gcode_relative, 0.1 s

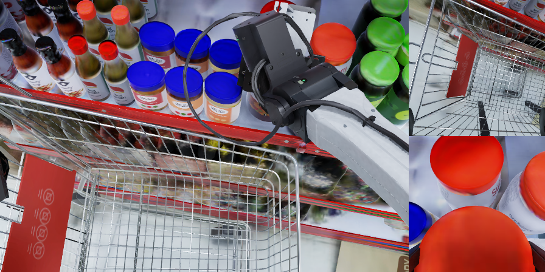R 426 -170 154, 65 -27 -71, -38 -92 0, 75. L 274 276 292, 44 -2 -90, 1 -100 2, 98. Camera 58 26 802, 38 -7 -92, -19 -98 0

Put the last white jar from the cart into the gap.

T1 G91 G1 X-1.0 Y0.1 Z-6.2 A0.0 B0.6 C0.1 S54.9
